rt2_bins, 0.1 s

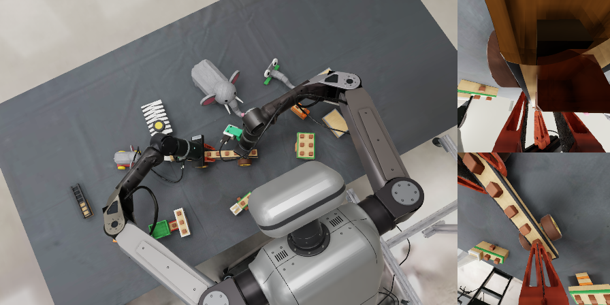R 347 -38 83, -8 17 -98, 46 -87 -18, 0. L 399 68 55, -28 -54 -79, 89 -46 1, 31. Camera 151 139 1281, 18 -10 -98, -49 -87 0

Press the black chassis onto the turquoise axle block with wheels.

0 128 128 129 128 128 128 255 128 128 128 128 128 128 208
